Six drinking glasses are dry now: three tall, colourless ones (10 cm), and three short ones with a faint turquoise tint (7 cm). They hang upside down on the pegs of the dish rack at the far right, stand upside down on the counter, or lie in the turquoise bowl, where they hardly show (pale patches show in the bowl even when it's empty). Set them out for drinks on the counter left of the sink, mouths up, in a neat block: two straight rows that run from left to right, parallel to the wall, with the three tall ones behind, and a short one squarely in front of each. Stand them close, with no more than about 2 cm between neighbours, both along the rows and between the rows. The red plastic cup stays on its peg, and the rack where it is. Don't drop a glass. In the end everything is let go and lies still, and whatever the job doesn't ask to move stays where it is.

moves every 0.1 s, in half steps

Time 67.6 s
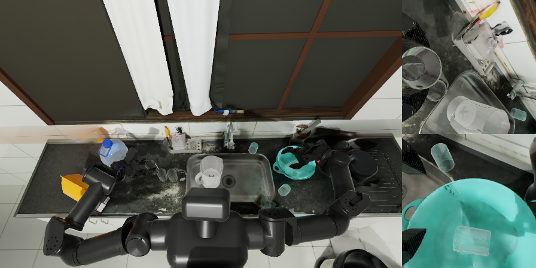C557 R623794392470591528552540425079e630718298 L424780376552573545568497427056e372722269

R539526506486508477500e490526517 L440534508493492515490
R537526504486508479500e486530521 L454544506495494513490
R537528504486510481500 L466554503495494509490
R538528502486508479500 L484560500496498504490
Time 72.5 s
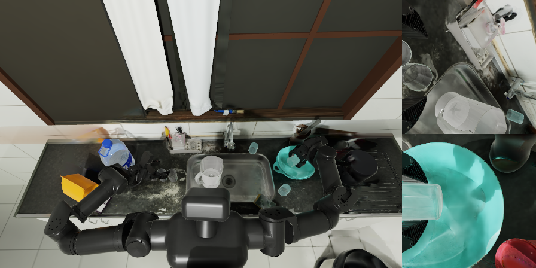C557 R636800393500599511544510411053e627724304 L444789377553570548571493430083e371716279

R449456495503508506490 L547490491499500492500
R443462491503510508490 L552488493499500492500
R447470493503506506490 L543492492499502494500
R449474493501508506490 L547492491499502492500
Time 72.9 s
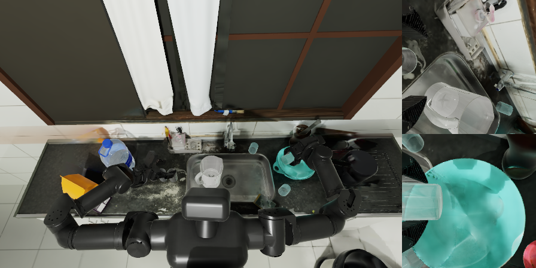C557 R625793392496599513537514408053e629721299 L453786377558566549571489430083e371709285

R439474494501512510490 L560488492501500490500
R431478497501512512490 L567490487499500490500
R431484497499512512490 L569492483497502490500
R429492497499512514490 L569488485499502490500
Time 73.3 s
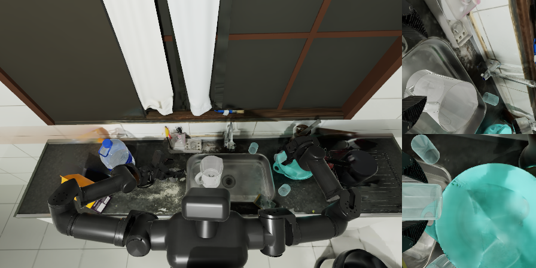C557 R612789391489598514526516405053e630721297 L467781377562560550570485430083e373699295

R428498499500512516490 L569486487501500488500
R426504499500512518490e492528501 L569486487499500488500
R426506499500512518490e490536501 L567486489499502490500
R425510497500514520490 L569484489501502490500
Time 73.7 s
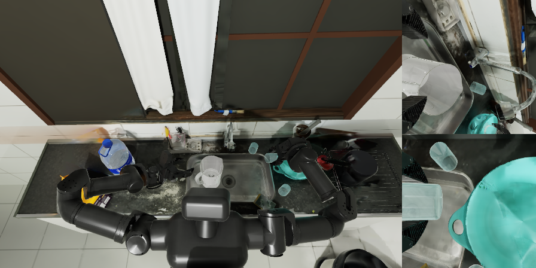C557 R598790391478596515514519403053e629725297 L480776376567554551569480430083e377695306

R425512497500514520490 L569486489501500488500
R427514497500514520490 L569486487499500488500
R427514495502514520490e481558490 L569486489499502488500
R429514493504516520490e476570480 L569484489501502488500
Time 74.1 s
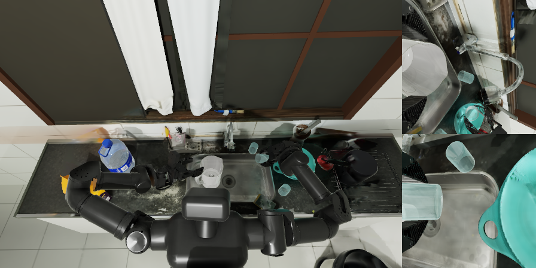C557 R584792391468593520501521402053e626733296 L494772376572547551567475430083e382695316

R425514489506516523490 L569484491499500488500
R429510489508516521490 L569484489499500488500
R428506485508516521490e466570461 L569482491501502490500
R428500481512516521490e455586450 L569484489501502490500
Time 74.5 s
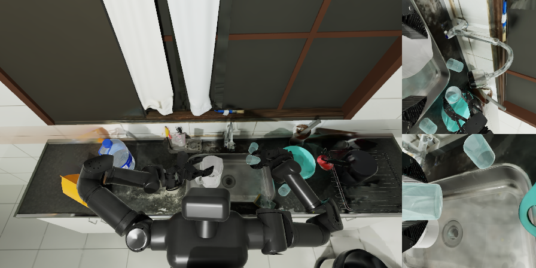C557 R570794390458585530485526405053e621745289 L508767375575540552565470430083e389698326

R427494477516518523490 L569484491501500488500e536530541
R433484476518518520490 L568486493499500488500e538534539
R435482472520516520490e437572426 L568484493501500488500
R439472468524516520490e423576415 L566484496501500488500
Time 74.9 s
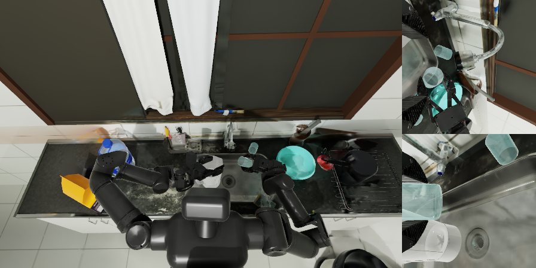C557 R557791386451573548469537412053e612758277 L522763374578533553562465429083e397703334

R438468464524516520490 L564490494501500490500
R464476477515510511490 L538496496
R472480479511506509490 L530506497500502496500
R474472482515508509490e453522446 L526514501
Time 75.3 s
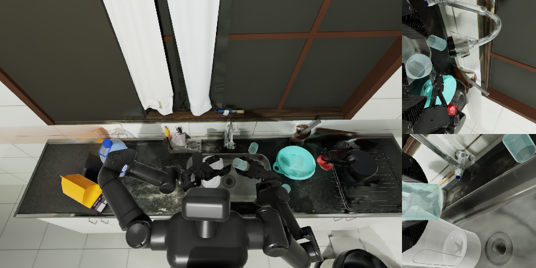C557 R549786382450562560460544420053e602764265 L531762374580529553560463429083e404706339

R470474477515506509490e450520443 L528516499
R474478482513506509490 L522512500500500498500
R483482488511504505490 L516514502
R487486487508504503490 L510518501
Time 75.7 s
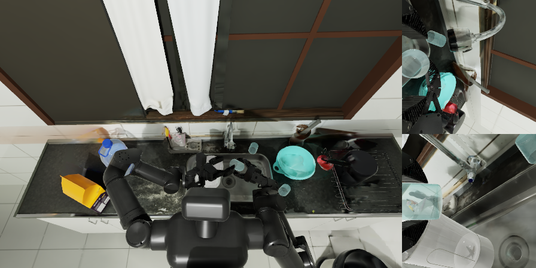C557 R545782379450555567454549426053e595767256 L535764374581528552559462429083e409709342

R489488489506504503490 L508516501
R487490491504502504490 L506512501
R489490493504500504490 L504512500
R491492493506500501490 L504510500
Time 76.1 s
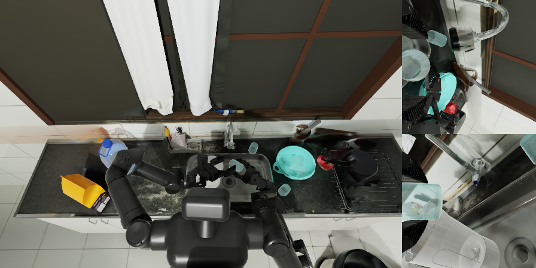C557 R543780377450551570452551428053e593767253 L536765374581528552559462429083e410711343

R493492495504502502490 L504510500
R493494495 L504510502
R491492495504502502490 L504510500
R496496496e485502487 L502508500
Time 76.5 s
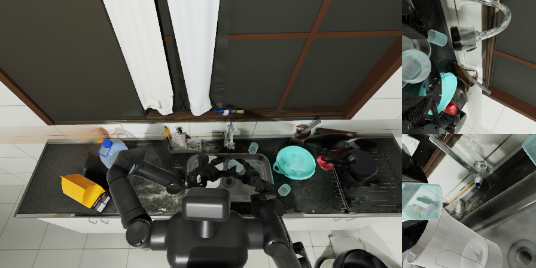C557 R542779377451549572451552430053e592766251 L537766374580528552559462429083e411711343

R496498496e487504493 L500506500
L498506500
L500504498
L500504498
L500504498
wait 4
L502506500
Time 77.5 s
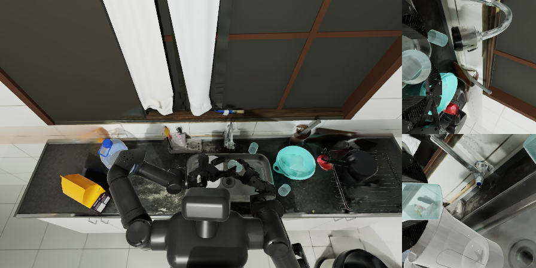C557 R542779377450549572451552431053e591767250 L537767374580528552559462429083e412712343

L506510499
L514520501498502496500
L520528502497502494500
L520530502497502494500
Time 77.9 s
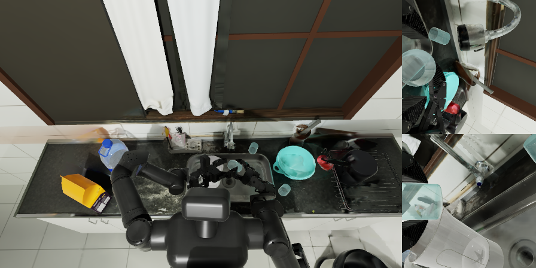C557 R542778377450549572451552431053e591767250 L540771374582527551558460429083e414716344

L520526500497502494500
L512516503500502496460
L506506501500502498460
L502498502500500500460
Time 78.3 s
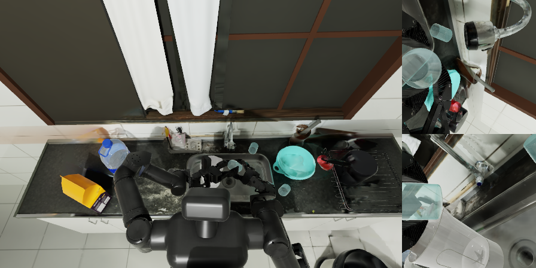C557 R542778377450549572451552431053e591767250 L542774374583526550556459428056e417719344

L502498500500500500460
L500498502500500500460
L500498502500500500460
R502500498500498502528 L498498502500500500460
